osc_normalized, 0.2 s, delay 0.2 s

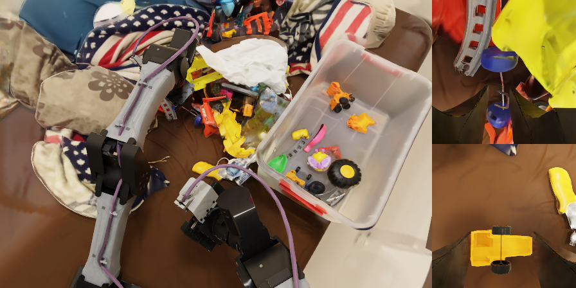R 235 62 117, 25 72 -64, 95 -31 3, 67. L 537 240 59, 24 29 -93, 91 -39 11, 24. Camera 145 2 770, 38 12 -92, 29 -96 -1

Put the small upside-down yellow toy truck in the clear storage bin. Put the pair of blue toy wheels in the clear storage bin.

[0.000, 0.000, 0.000, 0.000, 0.000, 0.000, 0.37, 0.002, -0.002, -0.059, 0.000, 0.006, 0.000, 0.44]
